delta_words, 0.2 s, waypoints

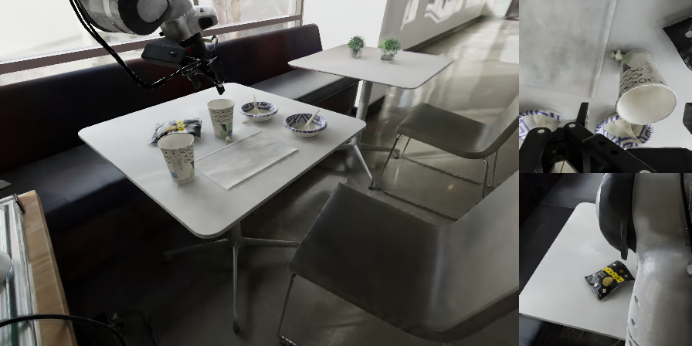R -143 260 780, 22 93 30, -82 1 57, 89. Camera 442, -1 57 82, 100 1 0

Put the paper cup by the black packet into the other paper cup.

R left 12 down 48 away 48 tipaway 2 ccw 3 tipright 1
